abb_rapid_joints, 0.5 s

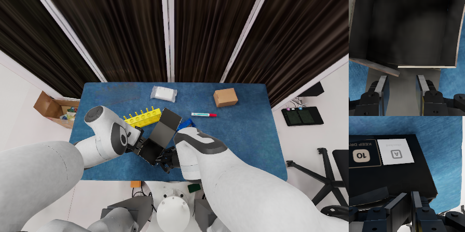R joints 39 3 -2 -157 109 141 1, 289 75 99, 1 76 -66, -94 24 26, 7. L joints -18 -3 13 -159 -28 150 87, 362 191 92, -7 -25 -97, -93 36 -3, 25. Camera 190 2 876, 39 2 -92, 5 -100 0
T_ROB_R: MoveAbsJ [38.8,2.7,-2.0,-156.7,108.8,140.7,1.0], vmax, fine, tool0;
T_ROB_R: g_MoveTo 6.8;
T_ROB_L: MoveAbsJ [-18.0,-3.5,13.1,-158.9,-28.5,149.8,87.0], vmax, fine, tool0;
T_ROB_L: g_MoveTo 25.0;

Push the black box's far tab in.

T_ROB_R: MoveAbsJ [38.8,3.1,-1.9,-156.6,108.8,140.8,1.0], vmax, fine, tool0;
T_ROB_R: g_MoveTo 7.0;
T_ROB_L: MoveAbsJ [-18.9,-1.6,12.5,-158.3,-31.0,150.9,88.5], vmax, fine, tool0;
T_ROB_L: g_MoveTo 25.1;
